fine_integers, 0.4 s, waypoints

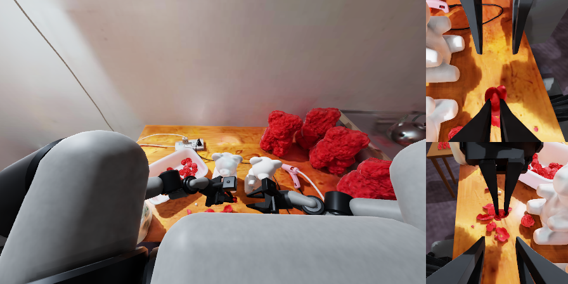R 273 -71 141, 14 86 -50, 99 -16 0, 34. L 285 -7 117, -11 -77 -62, -99 15 -1, 9. Base. Camera 64 61 661, 69 1 -72, 2 -100 1
27268,-7109,14108,-17306,-14690,-9981,3403,28478,-732,11733,15313,-17984,7535,851,0,0,0

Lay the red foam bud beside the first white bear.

27261,-6053,13830,-17244,-14655,-9989,3328,28157,-1720,12101,14940,-17603,7867,600,-2,-13,-3
